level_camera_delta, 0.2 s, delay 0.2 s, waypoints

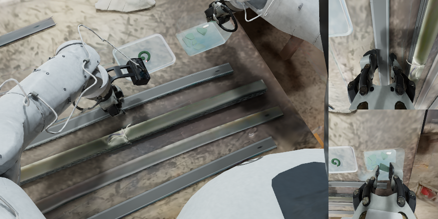R 231 767 697, -18 91 36, 90 0 44, 27. L -33 844 424, 32 94 14, 41 -1 -91, 34. Camera 859, 10 89 44, 99 -11 0

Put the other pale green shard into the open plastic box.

R498497502500498501493 L498503499500498501490
